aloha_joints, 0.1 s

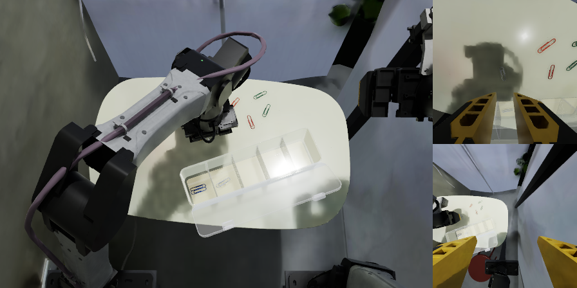R joints -12 76 97 -84 -6 -10, 272 -267 301, 47 2 -88, 1 -100 -2, 94. L joints -34 111 84 -61 -1 -49, 307 25 59, 5 1 -100, 25 -97 0, 24. Camera 1 -2 853, 33 1 -94, 0 -100 -1
[-0.602, 1.941, 1.459, -1.061, -0.024, -0.850, 0.26, -0.210, 1.328, 1.697, -1.464, -0.111, -0.180, 1.00]

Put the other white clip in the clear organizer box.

[-0.576, 1.990, 1.457, -1.029, -0.032, -0.943, 0.27, -0.210, 1.328, 1.697, -1.464, -0.111, -0.180, 1.00]
